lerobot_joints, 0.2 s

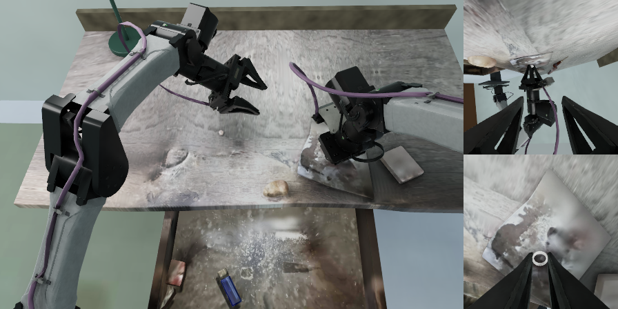R joints 26 122 86 -41 0 0, 402 -156 23, 19 9 -98, 43 -90 0, 20. L joints -21 146 136 -58 54 -102, 469 22 138, -9 -83 -55, 95 -24 22, 56. Camera 19 29 672, 50 7 -86, 5 -100 -5
{"right_j1.pos": 25.5, "right_j2.pos": 122.5, "right_j3.pos": 86.0, "right_j4.pos": -41.1, "right_j5.pos": -0.2, "right_j6.pos": 0.0, "right_grip.pos": 23, "left_j1.pos": -21.2, "left_j2.pos": 146.4, "left_j3.pos": 136.5, "left_j4.pos": -58.2, "left_j5.pos": 54.0, "left_j6.pos": -101.7, "left_grip.pos": 63}

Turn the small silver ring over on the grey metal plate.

{"right_j1.pos": 25.6, "right_j2.pos": 122.6, "right_j3.pos": 85.6, "right_j4.pos": -41.6, "right_j5.pos": -0.1, "right_j6.pos": -0.1, "right_grip.pos": 19, "left_j1.pos": -21.2, "left_j2.pos": 146.4, "left_j3.pos": 136.5, "left_j4.pos": -58.2, "left_j5.pos": 54.0, "left_j6.pos": -101.7, "left_grip.pos": 63}
